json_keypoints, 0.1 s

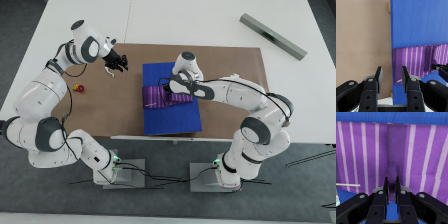R 390 -8 152, -5 26 -97, 14 -96 -26, 12. L 461 263 295, 3 -39 -92, 7 -92 39, 34. Camera -197 -1 1182, 40 0 -92, 2 -100 1
{"right": {"points": [395.7, -39.2, 267.6, 387.6, 6.7, 155.8, 391.9, -23.4, 147.6]}, "left": {"points": [457.2, 309.4, 405.9, 462.6, 238.0, 305.9, 459.0, 287.2, 285.0]}}

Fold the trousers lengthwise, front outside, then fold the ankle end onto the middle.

{"right": {"points": [403.0, -33.2, 262.5, 396.3, 0.4, 147.1, 398.7, -19.1, 143.0]}, "left": {"points": [474.8, 328.8, 402.9, 476.6, 267.2, 296.5, 472.3, 318.1, 280.4]}}
